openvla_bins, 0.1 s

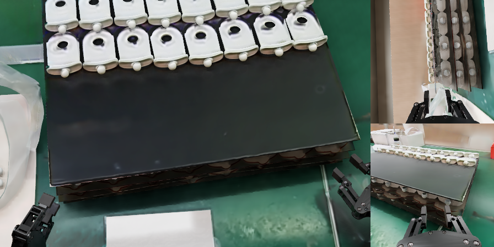R 255 74 858, -61 -65 45, 79 -56 25, 31. L -206 126 834, 37 -82 43, 0 46 89, 27. Camera 905, 0 -42 -91

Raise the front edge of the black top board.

128 128 128 128 128 128 109 130 124 131 128 128 128 95
